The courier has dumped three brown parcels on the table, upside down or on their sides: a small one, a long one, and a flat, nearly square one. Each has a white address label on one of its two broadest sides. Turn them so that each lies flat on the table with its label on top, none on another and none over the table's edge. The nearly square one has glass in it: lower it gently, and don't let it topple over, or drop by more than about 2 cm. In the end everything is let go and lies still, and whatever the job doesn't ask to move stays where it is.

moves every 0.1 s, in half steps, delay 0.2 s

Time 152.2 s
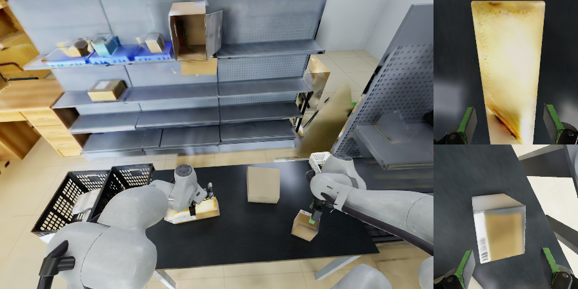C546 R603733350488596475456473414087e617611261 L459746374498600507517507402088e436611279

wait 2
R496498498
R496498498
R496498498
R496498498
R496498498
R498512498 L498512498
R500528496 L496526498
R500546498 L496532498
R500562498 L496540500
R498562492 L496544502
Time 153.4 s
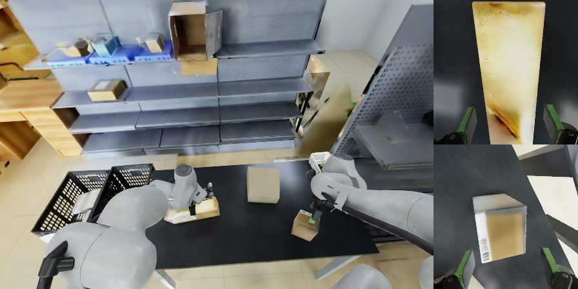C546 R604734350488596476456473415087e616611262 L459747374499600507517507402088e436611279

R493556486 L496546504
R487540483 L496544504
R485528481 L496540504
R487526487510500499500 L496538504
R489526491518500497500 L496536504
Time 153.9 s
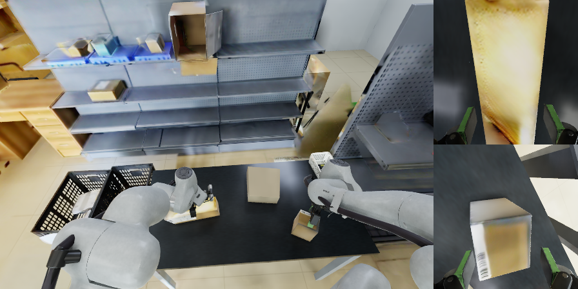C546 R603741347489596475456472415087e615610264 L459751374499600507517507402088e437612282

R489532491524500493500 L496536504
R491532486526502491500 L496534504
R491526486526502493500 L496532504
R493514488520502497500 L496528504
R496512492520502497500 L496526504
